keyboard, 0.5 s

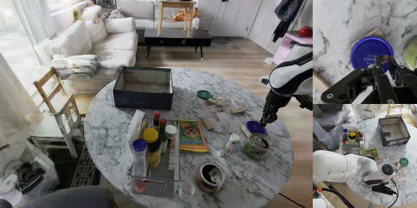R 503 509 527, 2 100 -2, -40 -1 -92, 17. Camera 597, 3 63 78, 100 -5 0

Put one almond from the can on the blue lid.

> f14 s1 x17
